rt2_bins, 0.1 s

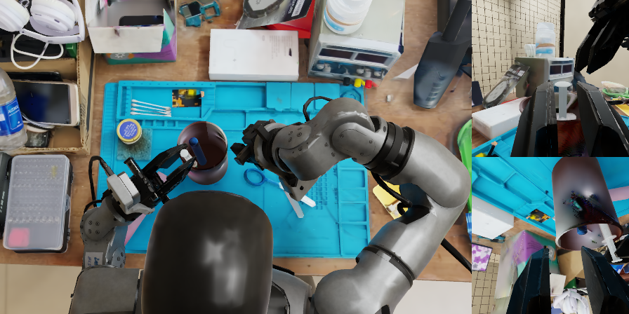R 238 -2 151, 29 48 -83, -81 58 5, 25. L 214 79 135, 61 -70 37, -75 -66 0, 18. Camera 0 -13 955, 26 2 -97, 8 -100 0

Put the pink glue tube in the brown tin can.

0 127 127 128 128 129 128 174 127 129 128 128 128 128 197
